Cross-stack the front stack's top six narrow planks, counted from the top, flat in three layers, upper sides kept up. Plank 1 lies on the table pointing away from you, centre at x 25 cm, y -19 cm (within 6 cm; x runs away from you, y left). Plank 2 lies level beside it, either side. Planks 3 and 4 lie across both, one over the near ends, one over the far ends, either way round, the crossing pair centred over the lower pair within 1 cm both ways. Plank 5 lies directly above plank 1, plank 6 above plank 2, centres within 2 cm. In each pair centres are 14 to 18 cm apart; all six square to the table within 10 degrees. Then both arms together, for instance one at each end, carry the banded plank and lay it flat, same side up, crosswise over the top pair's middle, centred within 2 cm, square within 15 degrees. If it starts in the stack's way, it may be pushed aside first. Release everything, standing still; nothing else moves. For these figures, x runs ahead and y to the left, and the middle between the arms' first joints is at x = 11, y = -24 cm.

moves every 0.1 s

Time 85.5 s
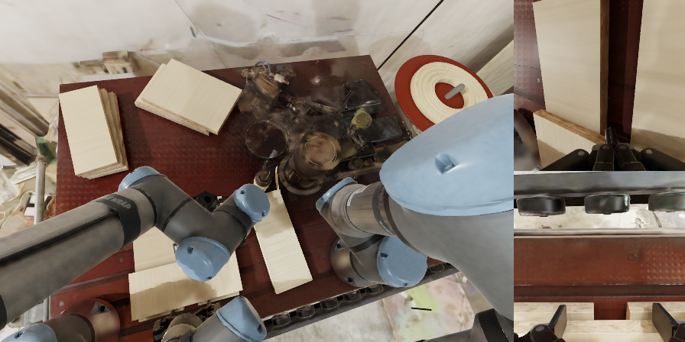C569 R474681220496598519403501476088 L466676253449581470579558520000

R500480496 L500481504
R500477497 L500477503
R500476497 L500476503
R500481497 L500481502
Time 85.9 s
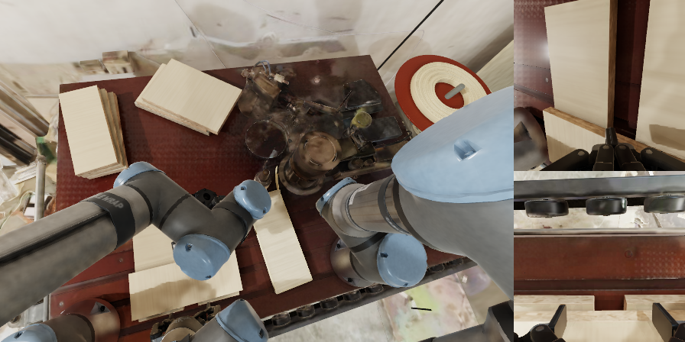C569 R474676220496598519403501476088 L466671254449581470579558520000

R500486498 L500487501
R499491498 L500492501
R499495498 L500496501
R499497498 L500498501
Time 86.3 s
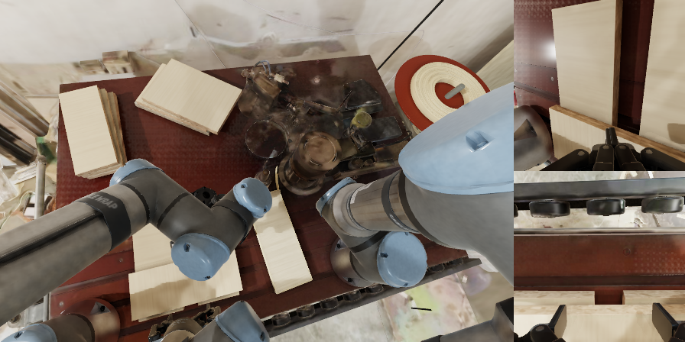C569 R474674220496598519403501476088 L466669254449581470579558520000

R499498498
R500498499
hold
hold
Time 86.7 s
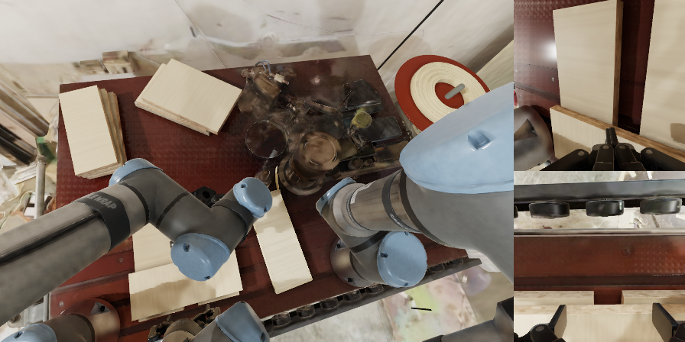C569 R474674219496598519403501476088 L466668254449581470579557520000

hold
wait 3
R498500505500498500500 L495500503499498500500
R496499510500496500500 L491499507499496500500
R494498514500494500500 L487498510499495500500
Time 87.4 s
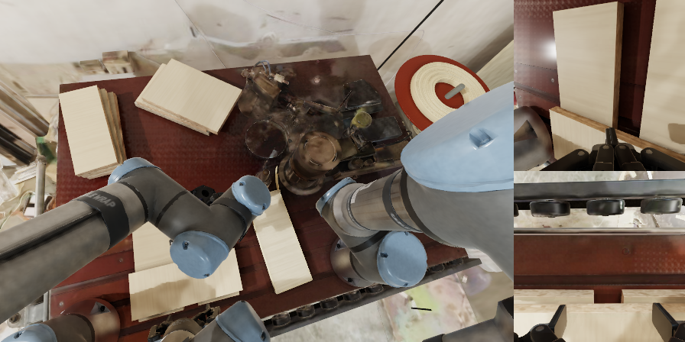C569 R474673220496598519403501475088 L465669255449581470579557521000

R492498517500493501500 L484497513499493500500
R491497518500492501500 L483497514500493500500
R491497519500492500500 L482496515500492500500
R491497519499492500500 L482496516500492500500
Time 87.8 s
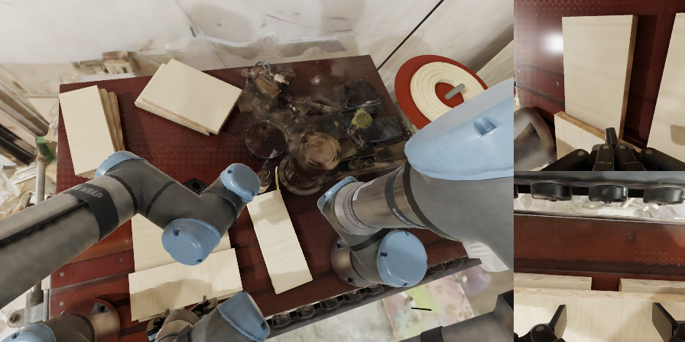C569 R472673224494598519405500469088 L461668258452581466578558525000

R491497519499492500500 L482496515500492500500
R491497519500492500500 L482496515500492500500
R491497519500492500500 L482496515500492500500
R491497520500492500500 L482496516500492500500
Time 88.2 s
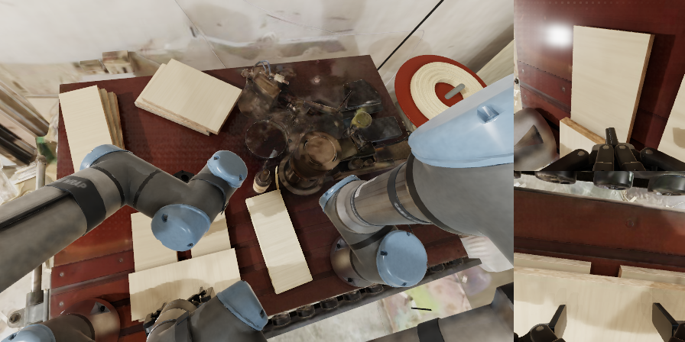C569 R470672228493598518407500463088 L457668261454580463576558530000

R490497520500492500500 L482496516501492500500
R490497520500492500500 L482496517501492500500
R490496521500492500500 L482495517501492500500
R490496521500492500500 L482495517501492500500
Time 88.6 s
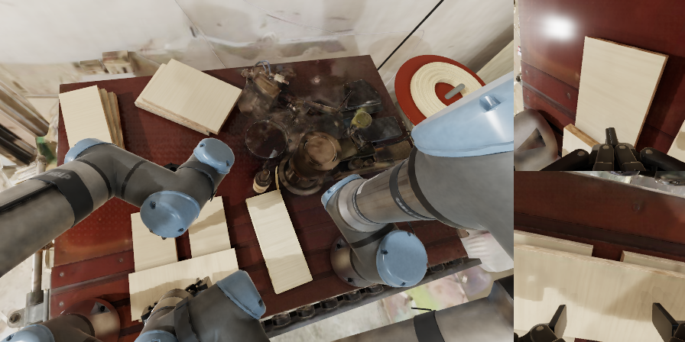C569 R468672233492598518410501457088 L453667265456580460574558535000

R491496520500492500500 L483495516500492500500
R490496520500492501500 L483495516500492500500
R490496520500492501500 L483495516500492500500
R489496520500492501500 L482495516500492500500
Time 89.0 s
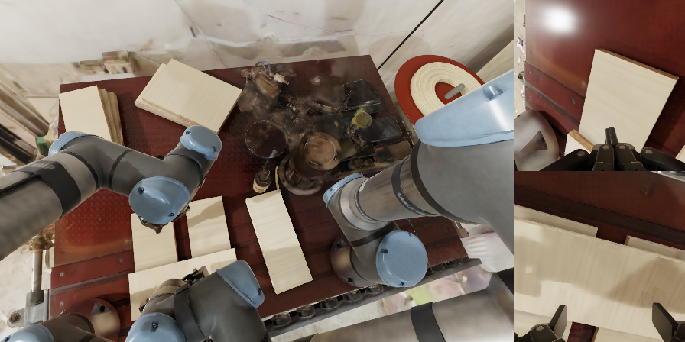C569 R466671238491598517413501450088 L448666269459580457571558540000

R490496521500491500500 L482496516500491500500
R490496521500491500500 L481496516500491500500
R489496522500491500500 L481496516500491500500
R489496521499491500500 L481496516500491500500
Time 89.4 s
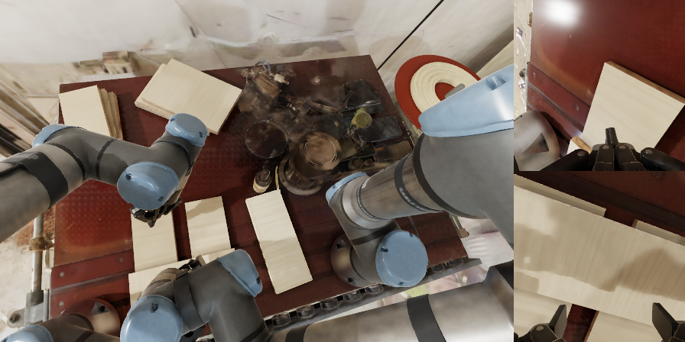C569 R464670243490598516417501444088 L444665273462580454568558545000

R489497520499492500500 L482496516500492500500
R489497521499492500500 L482496516501492500500
R489497521500492500500 L482496516501492500500
R489497522500492500500 L482496516501491500500
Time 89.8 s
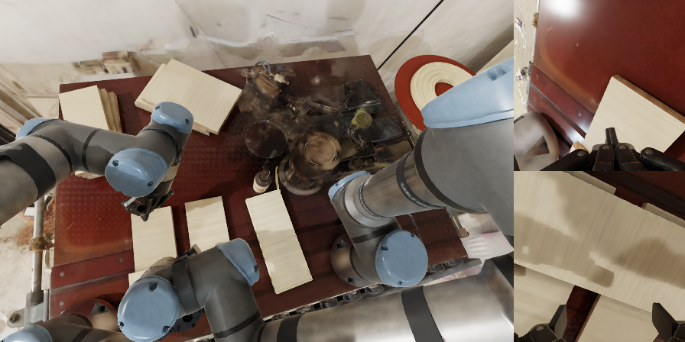C569 R462669248489598515421500439088 L439665276466580452565558550000

R489497522500491500500 L482496516500491500500
R489497523500491500500 L482496516500491500500
R489497523500491500500 L482496516500491500500
R488497523500491500500 L481496516500491500500
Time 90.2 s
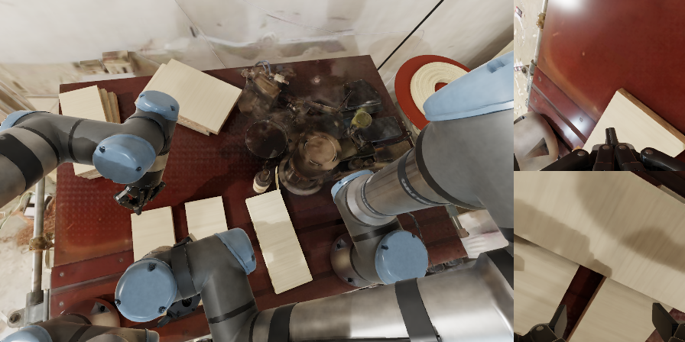C569 R459668253488598514426500433088 L435664280469580449561558555000

R489498521500492500500 L483496515500492500500
R489498521500492500500 L483496514500492500500
R489498521500492500500 L483496514500492500500
R489498522500492500500 L483496514500492500500
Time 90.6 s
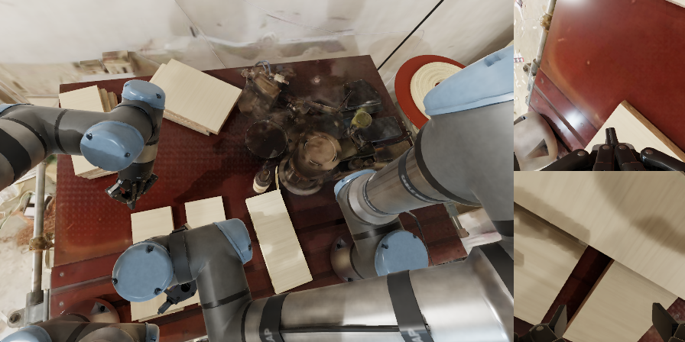C569 R457668258487598514430501429088 L431663283472580447557558558000

R489498522500491500500 L483496515500491500500
R489497522500491500500 L483496515500491500500
R488497523500491500500 L483496515501491500500
R488497523500491500500 L483496515501491500500
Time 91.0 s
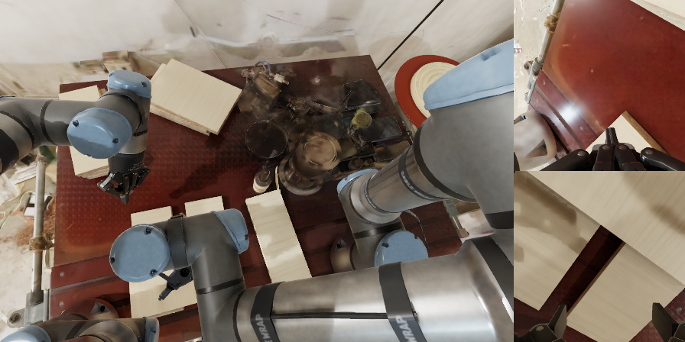C569 R454667263486598513436501423088 L426663287477580445552558563000

R488498522500492501500 L483497514501492500500
R489498522500492501500 L483497514500492500500
R489498522500492500500 L484497514500492500500
R489498522500492500500 L484497514500491500500
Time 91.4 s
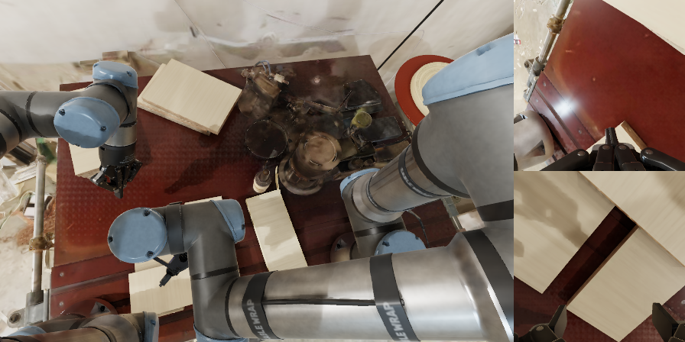C569 R452667269485598512442501419088 L422662290480581444548558566000

R488498523500492500500 L484496514500491500500
R488498523500492500500 L483496514500491500500
R488498523500492500500 L483496514500491500500
R488498523500491500500 L483496514500492500500
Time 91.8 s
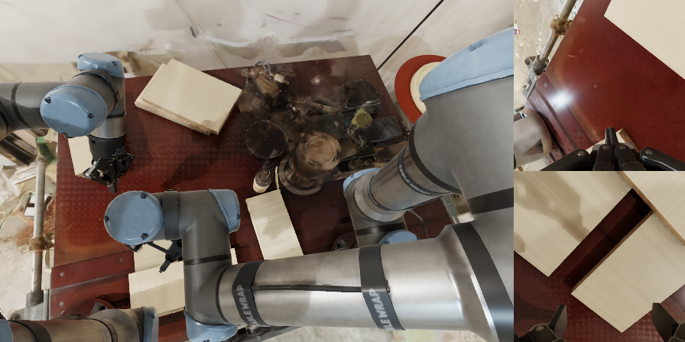C569 R449666274484598511447501415088 L418661293485580443543558569000

R488498522500492500500 L484497514500492500500
R488498522499492500500 L485497514500492500500
R488498522499492500500 L485497514500492500500
R488498522500492500500 L485497514500492500500
